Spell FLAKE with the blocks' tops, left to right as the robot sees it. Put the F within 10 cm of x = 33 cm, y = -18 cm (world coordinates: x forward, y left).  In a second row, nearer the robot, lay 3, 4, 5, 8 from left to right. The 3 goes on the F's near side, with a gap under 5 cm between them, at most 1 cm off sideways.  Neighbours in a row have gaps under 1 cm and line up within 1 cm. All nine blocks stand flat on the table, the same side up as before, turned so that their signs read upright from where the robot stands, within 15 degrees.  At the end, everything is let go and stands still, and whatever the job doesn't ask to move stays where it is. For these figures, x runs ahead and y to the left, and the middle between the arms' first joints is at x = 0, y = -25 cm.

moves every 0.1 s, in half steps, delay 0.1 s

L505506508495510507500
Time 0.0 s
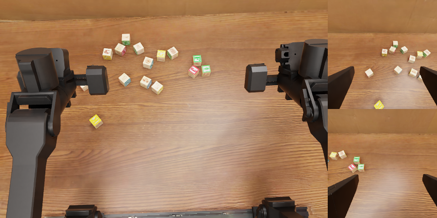C569 R568654338495567574600500507087 L446647333498561579600499503086

L510512515487522511500
L517534526480542518500
L524556534476554521500
L527582539478560521500
L528594539482562516500
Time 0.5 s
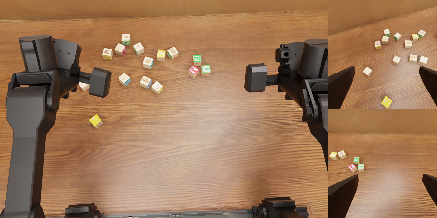C569 R568654338495567574600500507087 L449657338512573567596509473086

L520586532487550511500
L515566523491536507500
L507532511496516502500
L504510504500506500500
hold
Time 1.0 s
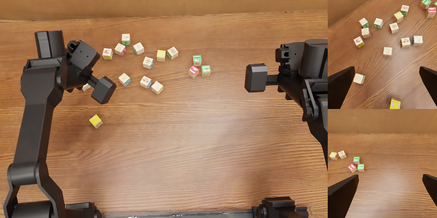C569 R568654338495567574600500507087 L453673343527580554581511443086

hold
hold
hold
L500500518500498498495
L502504536498498498495
L505520566496496496490
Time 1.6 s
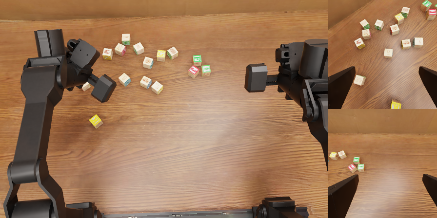C569 R568654338495567574600500507087 L453673346527580554582510444081

L508536586496494496490
L507556596493492495495
L505566598493490495490
L505580600494492497490
L505588600496492496490
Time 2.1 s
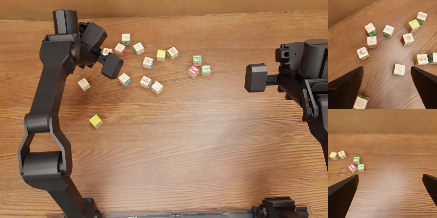C569 R568654338495567574600500507087 L454686367527582551586504448056

L507596600496492496500
L507602596493492495492
L504584576496494496505
L504564556498496498500
L501530530
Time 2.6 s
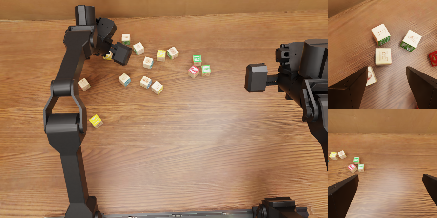C569 R569654338495567574600500507087 L456710388526583549589500454050

L501508510
hold
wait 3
L507518511
L514538521
L517544524
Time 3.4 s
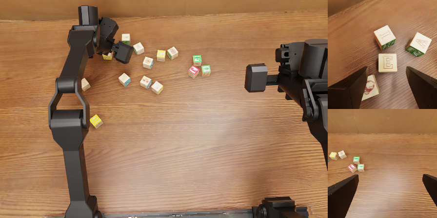C569 R569654338495567574600500507087 L457714392526583549589500454050

L517540524
L510526519
L505516511
L502508504502500500495
L500502502502500500495
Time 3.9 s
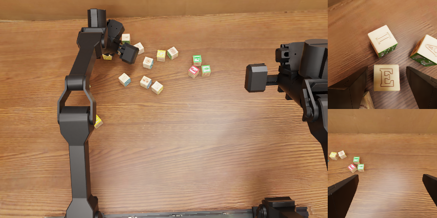C569 R569654338495567574600500507087 L460722396526583549589500454049

L500500502500500500490
L498496502500500500490
L500500500500500500490
L502502500500500500490
L500500500500500500490
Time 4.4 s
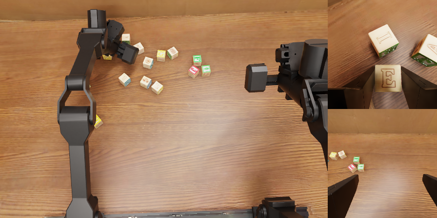C569 R569654338495567574600500507087 L459722396526583549589500454030

L500498500500500500490
L500500500500500500490
L500498500500500500495
L500498500500500500495
L498480500500500500495
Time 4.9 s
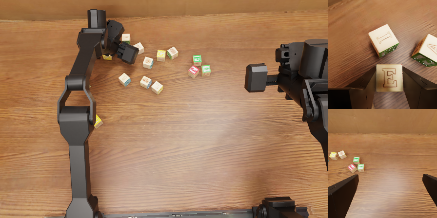C569 R569654338495567574600500507087 L459722396526583549589500454027

L500464500500500500505
L502440500
L500430498
L518444480498496500500
L534464464496492498500
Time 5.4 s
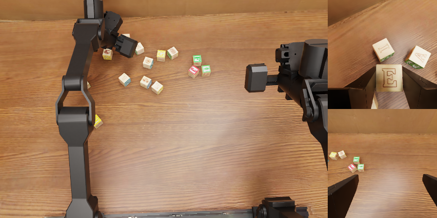C569 R569654338495567574600500507087 L460710396525583549589500455027

L568492438490484499500
L585504418486478502500
L597512409488474501500
L598514407490474501500
L596514405494472503500
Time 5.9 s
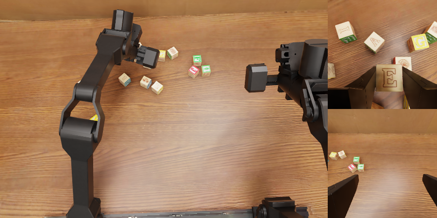C569 R569654338495567574600500507087 L478708378516587546595498470027

L596512405498472502500
L598514405502474502500
L598512407504474500500
L594514407506474499500
L593516409508476499500
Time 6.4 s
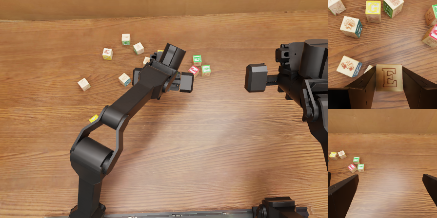C569 R569654338495567574600500507087 L502710354503587549600501492027

L572512428510482499500
L553506448508486497500
L522504477504492500500
L507502491
hold
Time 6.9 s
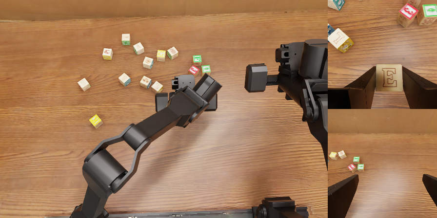C569 R569654338495567574600500507087 L516712341497583555600500505027

hold
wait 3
L500520500
L498540502500502500500
L498548502
L500542500
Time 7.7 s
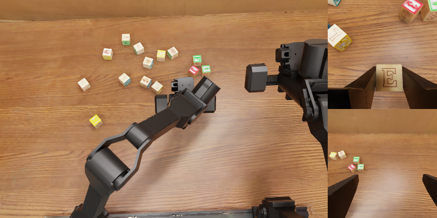C569 R569654338495567574600500507087 L515717341497583555600501504027

L502528500
L500516500
L500506500500500498514
L500502500500500500514
L500500500500500500509
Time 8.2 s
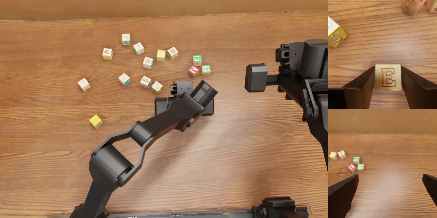C569 R569654338495567574600500507087 L515722341498583555600500504038

hold
hold
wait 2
L500486500
L500472498
L502450500
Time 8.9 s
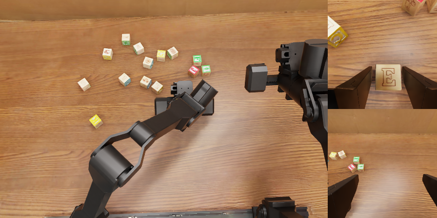C569 R569654338495567574600500507087 L515721341497583555600501504039

L500438500
L486450518500496498516
L472464537502492498516
L447484566504484498506
L435496586504480498500
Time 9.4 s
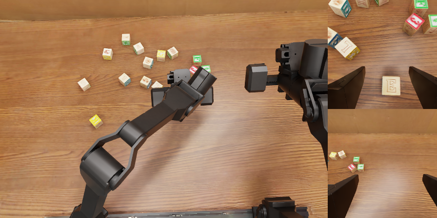C569 R569654338495567574600500507087 L512710346496583556600499508056

L422504597504476500500
L422504599506476499500
L421504599506476499500
L421506599504476498500
L422506597504478498500
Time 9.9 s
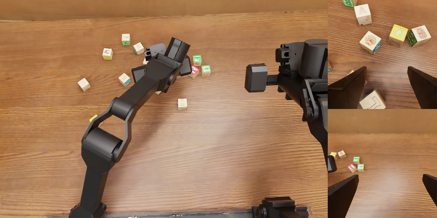C569 R569654338495567574600500507087 L493711370485581557596497528054

L424504595506478499500
L442506573504482500500
L458502553504486500500
L481502526
L493500509
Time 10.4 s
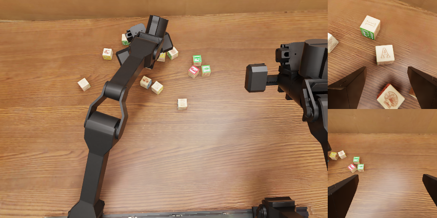C569 R569654338495567574600500507087 L478713388477579556590496543054

hold
hold
hold
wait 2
L490520515500502500500
L483540528
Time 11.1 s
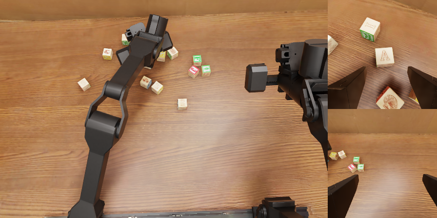C569 R569654338495567574600500507087 L478713389477579557590495543054

L480546534
L487542532
L494526523
L495516513
L496506504500502502495
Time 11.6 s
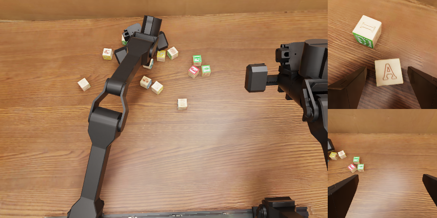C569 R569654338495567574600500507087 L475723396477579557590495542054

L498502502500502500495
L500500500500502500490
L500498500500500500490
L500500500500500500490
L500498502502500500490
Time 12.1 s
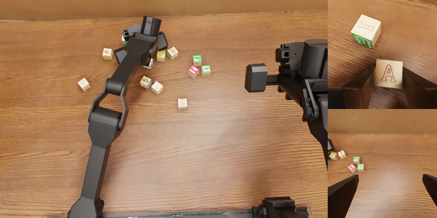C569 R569654338495567574600500507087 L475724396478579557591496541034

L498500500500500500490
L500500500500500500490
L502500500500500500490
L502500498500500500495
L500502500500500500490
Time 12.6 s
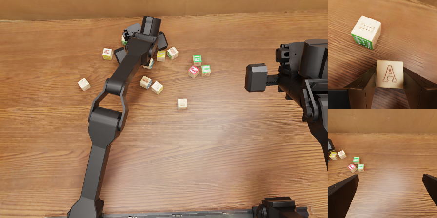C569 R569654338495567574600500507087 L475723396478579557591496542028

L500502500500500500495
L500500500500500500495
L500484498500500500495
L498464498500500500505
L500438500
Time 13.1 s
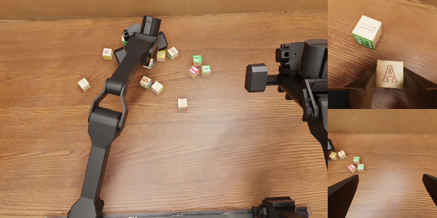C569 R569654338495567574600500507087 L475722396478579557591496542028

L500424502
L510440479502504500500
L517460458502508500500
L536486424500514502500
L547502400500520502500
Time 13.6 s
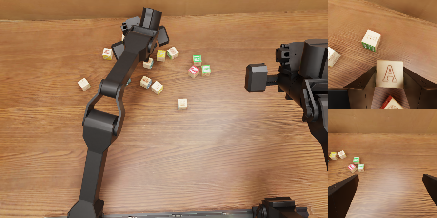C569 R569654338495567574600500507087 L476710392479579558592496540028

L552512386498522502500
L552510386498524502500
L551512384498524504500
L551514382500524504500
L552514386500522502500
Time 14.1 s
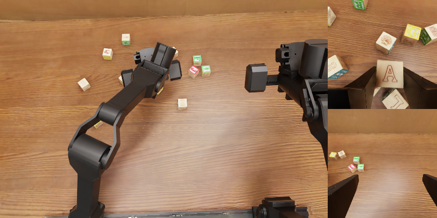C569 R569654338495567574600500507087 L489711362489579560598498520028

L550514388500522502500
L538512411498516502500
L527508437500512502500
L513502470
L505500489
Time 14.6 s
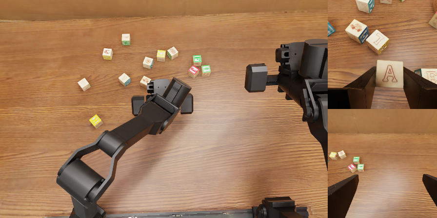C569 R569654338495567574600500507087 L498714340497579561600501505028

L500496502
hold
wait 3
L500520502492494499500
L498538502484490498500
L498544502488492497500
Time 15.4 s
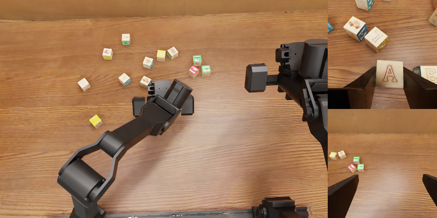C569 R569654338495567574600499507087 L498716340496581558600500506028

L500542500
L500528500
L500516498
L500506500500500502514
L500504500500500502513
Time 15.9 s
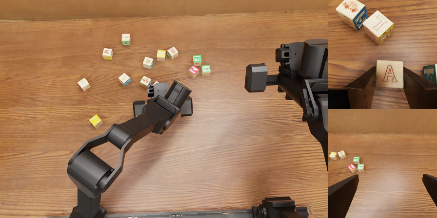C569 R569654338495567574600499507087 L498723340495583555600500510030

L500502500500500500508
hold
hold
hold
hold
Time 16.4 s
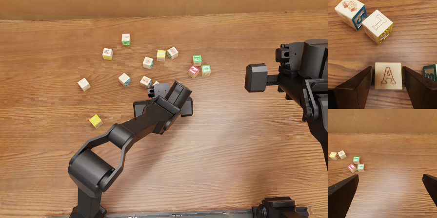C569 R569654338495567574600499507087 L498723340495583555600500509040

hold
L500486498
L500470498
L500450500
L498442500
L479452494496494498512
L458468489490488499512
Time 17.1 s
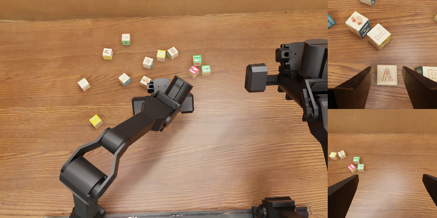C569 R569654338495567574600499507087 L497714339495583555600500510043

L423488476479476496505
L400498471475468493500
L385508464471464491500
L387510462471464491500
L385508462473462489500
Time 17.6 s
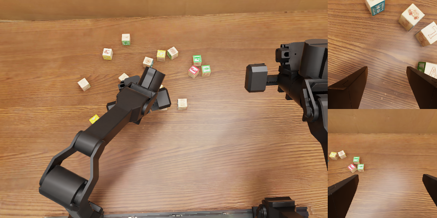C569 R569654338495567574600499507087 L476711333488593536594500533051

L385506462474460487500
L387508464474460485500
L389508464476460483500
L415506473482468486500
L439506481487478489500
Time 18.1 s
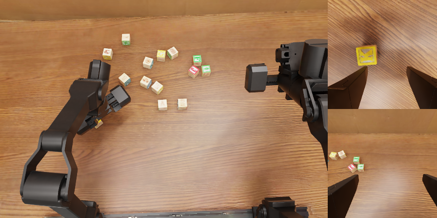C569 R569654338495567574600499507087 L448713324492599511577500564051

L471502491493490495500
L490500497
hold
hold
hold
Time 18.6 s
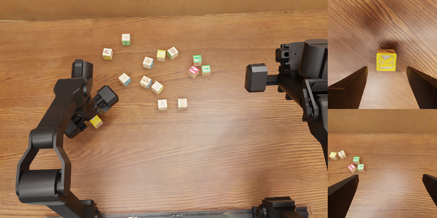C569 R569654338495567574600499507087 L443713322495600506573500569051

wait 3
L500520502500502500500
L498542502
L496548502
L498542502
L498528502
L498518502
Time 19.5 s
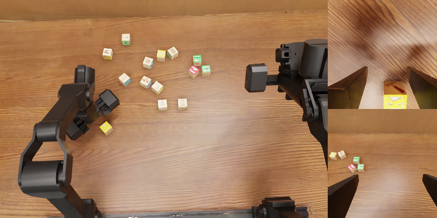C569 R569654338495567574600499507087 L442722323495600506573500568051

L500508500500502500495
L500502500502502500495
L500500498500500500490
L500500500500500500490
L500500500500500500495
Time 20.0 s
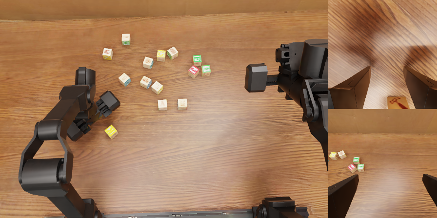C569 R569654338495567574600499507087 L442724322495600506574500568037

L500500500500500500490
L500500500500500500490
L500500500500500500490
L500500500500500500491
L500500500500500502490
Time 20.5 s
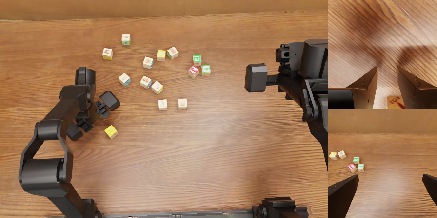C569 R569654338495567574600499507087 L442724323495600506574500568013

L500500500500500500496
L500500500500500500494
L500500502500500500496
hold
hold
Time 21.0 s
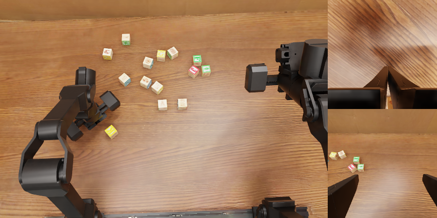C569 R569654338495567574600499507087 L442724323494600506574500568000

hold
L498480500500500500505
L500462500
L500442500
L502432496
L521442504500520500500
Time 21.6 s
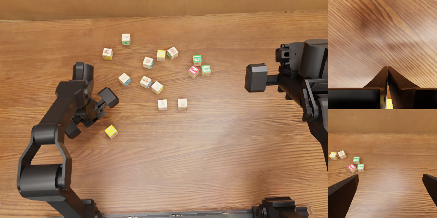C569 R569654338495567574600499507087 L442716323494600506574500568000

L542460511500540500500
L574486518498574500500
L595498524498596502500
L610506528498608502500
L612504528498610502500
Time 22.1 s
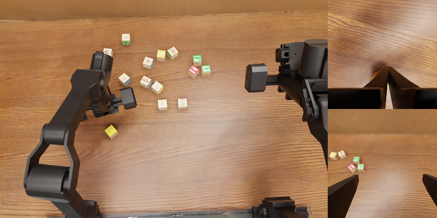C569 R569654338495567574600499507087 L458709327498600507598501519000

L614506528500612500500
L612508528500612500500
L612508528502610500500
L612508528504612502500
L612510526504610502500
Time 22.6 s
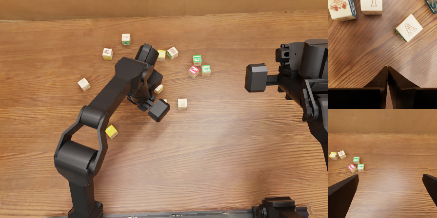C569 R569654338495567574600499507087 L486711334505600504571499430000

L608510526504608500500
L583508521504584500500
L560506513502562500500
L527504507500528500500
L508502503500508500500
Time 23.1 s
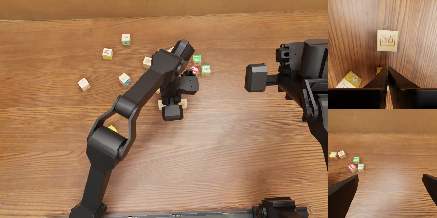C569 R569654338495567574600499507087 L507714338509600500506500400000

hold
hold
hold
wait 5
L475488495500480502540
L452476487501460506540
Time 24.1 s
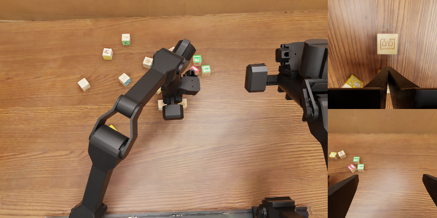C569 R569654338495567574600499507087 L507714339509600500506499400005

L409460480503426510540
L384450473505402511540
L368450470509390511536
L366454469511386511523
L367466466513388511500
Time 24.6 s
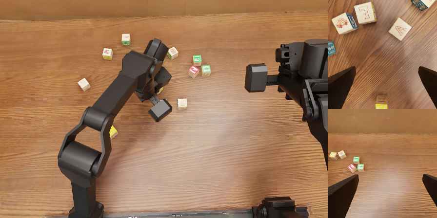C569 R569654338495567574600499507087 L485704334498600507564507424083

L370472468515392510500
L397482475513416509500
L426492482511440507500
L464498488504472504500
L487500495502490500500
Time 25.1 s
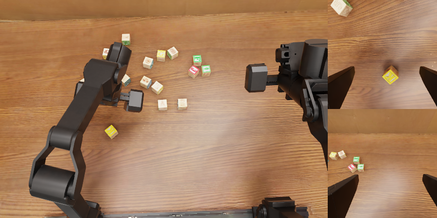C569 R569654338495567574600499507087 L457698328480597511598521496086

hold
hold
hold
hold
L499504490502486496495
L500508482503472492495
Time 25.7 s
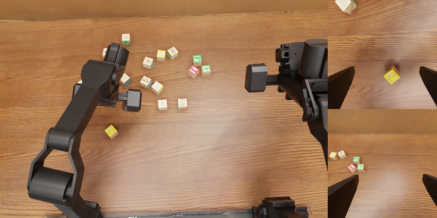C569 R569654338495567574600499507087 L456697327480597511598520499084

L500524468504448483490
L501538458506434479490
L501554452506426477490
L501564454504426477490
L500558464502442482490
